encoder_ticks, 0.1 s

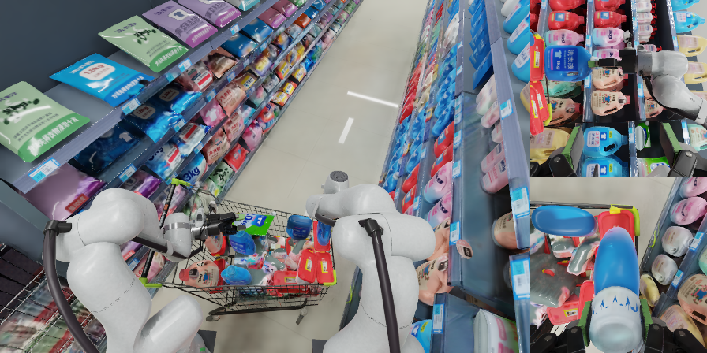R joints 8 27 -6 -122 -2 150 7, 579 -267 1035, 3 -7 -100, -3 -100 7, 53. L joints 48 35 -35 -138 -82 108 76, 477 112 1139, 27 -96 0, 0 0 100, 87. Camera -77 6 2151, 63 3 -78, 7 -100 2
2144,2354,1974,658,2026,3753,2127,53,2597,2443,1648,479,1110,3276,2916,87

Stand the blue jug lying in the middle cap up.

2164,2348,1952,652,1995,3806,2147,12,2597,2443,1648,479,1110,3276,2916,87
